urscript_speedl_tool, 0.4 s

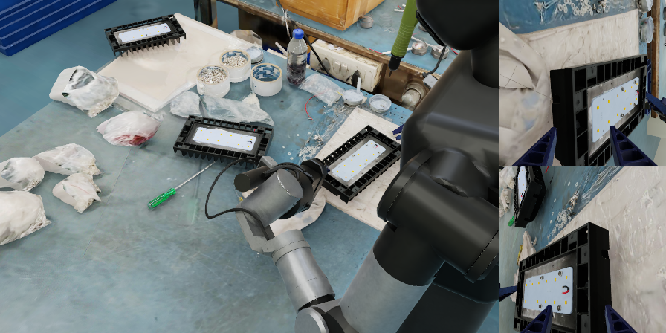R 363 943 1002, -90 44 -1, 40 82 41, 42. L 164 945 856, 44 53 73, 38 -84 38, 43. Camera 1004, 0 73 69, 100 0 0

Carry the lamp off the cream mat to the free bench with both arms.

speedl(in_tool([-0.022, 0.015, 0.027, -0.01, 0.01, 0.00]), a=5) # right
rq_move(151) # right
speedl(in_tool([-0.009, -0.015, 0.040, -0.01, -0.01, 0.01]), a=5) # left
rq_move(151) # left
